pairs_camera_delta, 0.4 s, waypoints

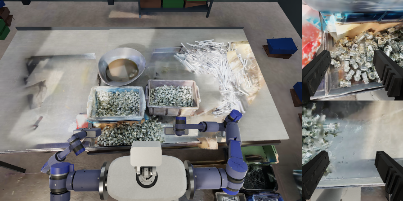R 160 208 1290, -1 10 99, 100 0 1, 49. L -390 203 1254, 11 -1 99, 99 0 -11, 46. Camera 1334, 1 -52 -85

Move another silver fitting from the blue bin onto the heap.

done
